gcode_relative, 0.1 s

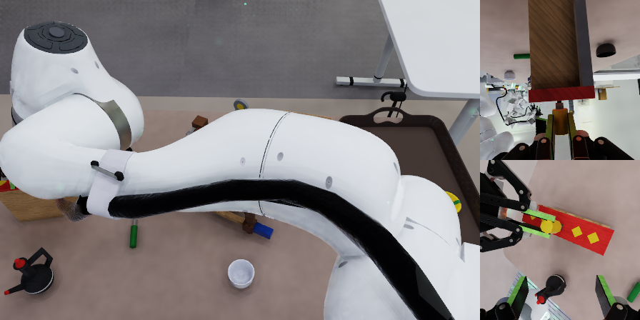R 398 330 189, 0 44 -90, 49 -78 -38, 88. L 441 400 164, 18 -89 -42, 98 20 0, 20. Camera 12 -52 743, 63 2 -78, 3 -100 0

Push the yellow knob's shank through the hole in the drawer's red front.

T2 G91 G1 X0.0 Y0.1 Z-0.4 A0.0 B0.0 C0.0 S0.0
